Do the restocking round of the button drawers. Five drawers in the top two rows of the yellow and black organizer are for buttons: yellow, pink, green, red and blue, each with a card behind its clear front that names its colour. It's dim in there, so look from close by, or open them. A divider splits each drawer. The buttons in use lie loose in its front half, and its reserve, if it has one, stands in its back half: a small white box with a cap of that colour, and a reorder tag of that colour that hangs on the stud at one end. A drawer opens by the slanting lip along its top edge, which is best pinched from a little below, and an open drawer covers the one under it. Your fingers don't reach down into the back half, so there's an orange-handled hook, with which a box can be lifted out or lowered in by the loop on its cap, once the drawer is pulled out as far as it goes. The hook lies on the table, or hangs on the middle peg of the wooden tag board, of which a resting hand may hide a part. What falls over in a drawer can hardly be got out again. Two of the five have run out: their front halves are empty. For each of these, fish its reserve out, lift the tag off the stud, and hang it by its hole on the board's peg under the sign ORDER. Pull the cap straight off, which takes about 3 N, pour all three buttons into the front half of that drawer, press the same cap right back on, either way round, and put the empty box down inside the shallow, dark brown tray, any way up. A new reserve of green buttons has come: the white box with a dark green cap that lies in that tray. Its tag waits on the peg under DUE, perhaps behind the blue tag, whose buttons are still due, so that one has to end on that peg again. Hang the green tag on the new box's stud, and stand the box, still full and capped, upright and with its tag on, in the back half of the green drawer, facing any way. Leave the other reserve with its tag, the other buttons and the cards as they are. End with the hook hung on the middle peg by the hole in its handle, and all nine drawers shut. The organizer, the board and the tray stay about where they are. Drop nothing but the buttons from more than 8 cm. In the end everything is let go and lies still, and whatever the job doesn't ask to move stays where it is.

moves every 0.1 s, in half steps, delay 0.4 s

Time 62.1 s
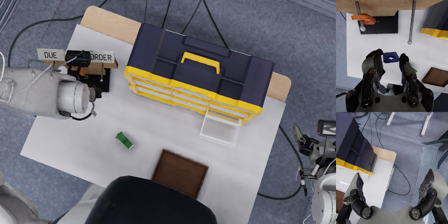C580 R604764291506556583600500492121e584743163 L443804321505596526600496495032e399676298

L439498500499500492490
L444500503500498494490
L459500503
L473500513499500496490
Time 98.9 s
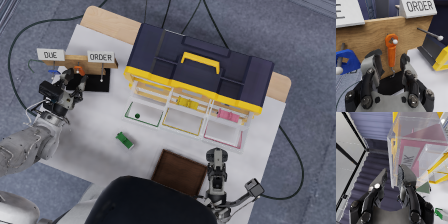C580 R538771276504480598506598520021e539747144 L434811339546500589589500454036e384740255

L503500501500500500477
L500500500500500500486
L500500500500500500486
L500500500500500500486
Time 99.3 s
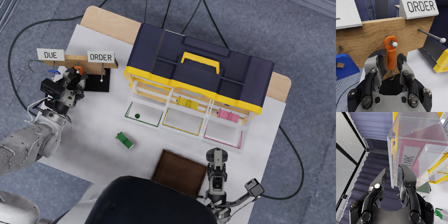C580 R538771276504480598506598520021e539747144 L436811341546500589589500454023e385740255

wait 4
L501498497
L501494496
L498494492
L496496493
L498498486
L499500484
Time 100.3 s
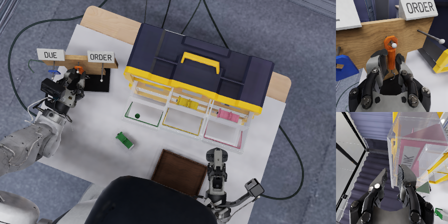C580 R538771276504480598506598520021e539747144 L436811341546500589589500454016e385740255

L498502482
L497502484
L497502484
L497500484
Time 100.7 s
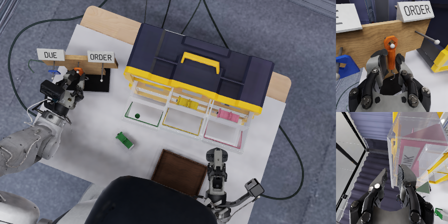C580 R538771276504480598506598520021e539747144 L436810339546500589589500454016e383739255

L498500486
L498502492
L499502496
hold
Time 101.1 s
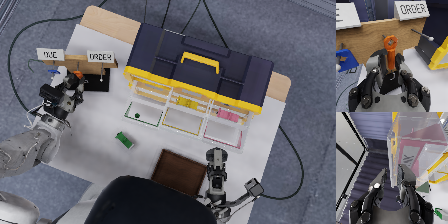C580 R538771276504480598506598520021e539747144 L436810336546500589589500454016e383739253

hold
R503500476 L490502474500502500490
R508500453 L479500448
R514496458503500489505 L500496435501512502490
R517490476508500479505 L528488437500520500490
R516490484508500479500 L532484450499518498490
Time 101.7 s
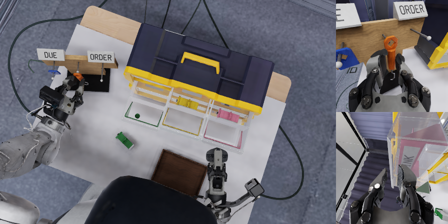C580 R538771276504480598506598520021e539747144 L435809335546500589589500454016e382738253

R515498487504498480506 L535484451501518497490
R515498487505498477505 L542482447502522499490
R517498488507500477500 L544482446500524500490
R518500490507500477500e521500502 L544480446501524497490
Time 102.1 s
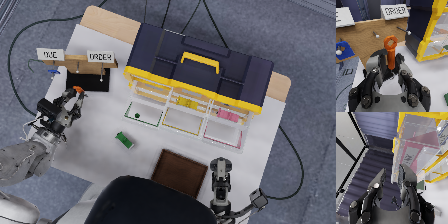C580 R541770269501476597516596523025e540743140 L437807323554499584584500446016e378735251

R518498492507498477500e528500502 L546480446501524497490
R514498491507496477500 L546480446501522497490
R514498491507500477507 L544480448501522497490
R516498491507500475507 L544480448501524497490
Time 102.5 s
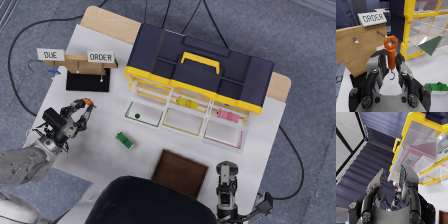C580 R544770266496472596531591527030e542743140 L446803312567497574574500433016e375732251

R516496491507500477500e534498502 L543478451501522497490
R518496492507500477500e545496503 L545478450501522497490
R510498493507496477500 L546478448501524497490e500488521
R512498492508496479500 L544480453502522499490e501490523
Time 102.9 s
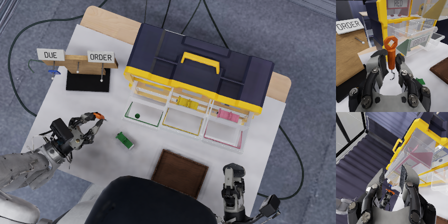C580 R547769265489469594546583533034e545744140 L455800300579495562562500421016e374730252

R511498494504500486500e536494501 L527486473502514499490
R511498494504500486500e549490501 L521502481499508498490
R501498491505494484500 L522516478500508500490
R508498493505498484500 L524518476500508500490
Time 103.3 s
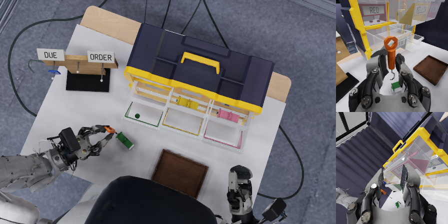C580 R550768263483466592559572538037e551743141 L464796289588494548548500412016e373729254

R511498494504500486500e539490504 L517516482502506499490
R509498495503498491500e552486505 L515512487502504499490
R502500493503494489500 L508506493
R506500492505498488500
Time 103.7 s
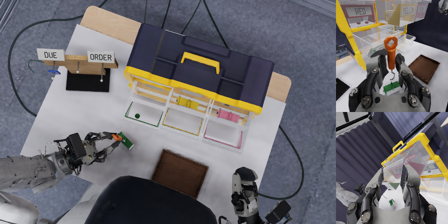C580 R552768262478465591566563540037e557742141 L469796284591493541541500409016e375730255

R510498493505500488500e540486506
R513498494505498488500e551482509
R504500492502494487500
R505502494501498491500
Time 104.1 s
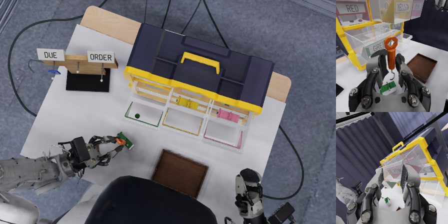C580 R554767261475464590571557542037e563741142 L471798282592493539539500408016e376732255

R503500497
Re518492503
Re518492503
R495502497
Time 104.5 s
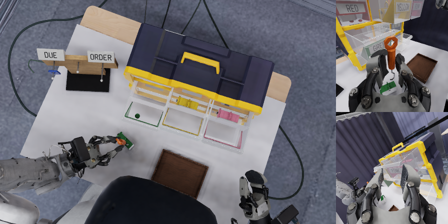C580 R557767259471464588575548545037e570738143 L471798282592493539539500408016e377732255

hold
hold
hold
hold
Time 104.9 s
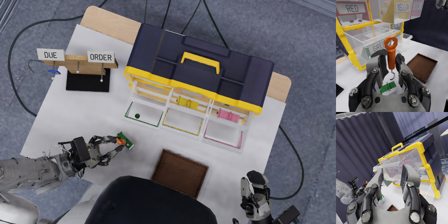C580 R558767259470464588576547545037e572737144 L471798282592493539539500408016e377732255

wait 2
L502516499
L505534496
L503540497
L500538500
L495522506
L494508506
L485502513
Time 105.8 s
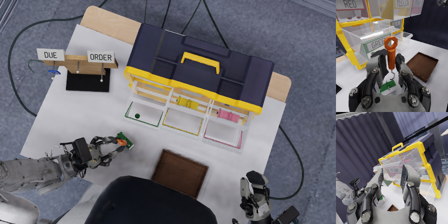C580 R558767259470464588576547545037e572737144 L472802282592492539539501408016e379735254

L479500519
L484496516
L496492508
L501486502
